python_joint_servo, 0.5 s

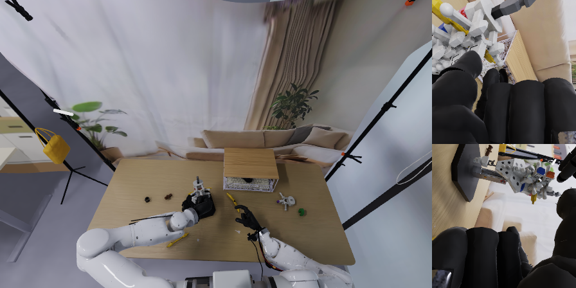R joints -83 -38 31 -96 23 -30 -29, 394 -94 151, 19 92 33, -94 8 32, 68, tips -22 -104 214, -5 -187 211, -20 -127 106, -7 -125 94, 13 -116 90. L joints -5 -29 33 -127 105 -2 -15, 459 97 260, 78 21 -58, 26 -97 0, 17, tips -11 141 204, 4 159 197, -19 130 105, -5 128 94, 12 123 87. Camera -52 61 1270, 67 -4 -74, -5 -100 1
right.servo_j([-1.440, -0.661, 0.536, -1.673, 0.406, -0.529, -0.501])
right.gripper.move(0.068)
right.move_thumb(-0.022, -0.104, 0.214)
right.move_index(-0.005, -0.187, 0.211)
right.move_middle(-0.020, -0.127, 0.106)
right.move_ring(-0.007, -0.125, 0.094)
right.move_little(0.013, -0.116, 0.090)
left.servo_j([-0.094, -0.510, 0.572, -2.213, 1.833, -0.038, -0.263])
left.gripper.move(0.017)
left.move_thumb(-0.011, 0.141, 0.204)
left.move_index(0.004, 0.159, 0.197)
left.move_middle(-0.019, 0.130, 0.105)
left.move_ring(-0.005, 0.128, 0.094)
left.move_little(0.012, 0.123, 0.087)

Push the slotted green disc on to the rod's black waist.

right.gripper.move(0.070)
right.move_thumb(-0.021, -0.104, 0.214)
right.move_index(-0.005, -0.187, 0.210)
left.servo_j([-0.120, -0.481, 0.564, -2.290, 1.819, -0.072, -0.301])
left.gripper.move(0.020)
left.move_thumb(-0.011, 0.141, 0.203)
left.move_index(0.005, 0.159, 0.196)
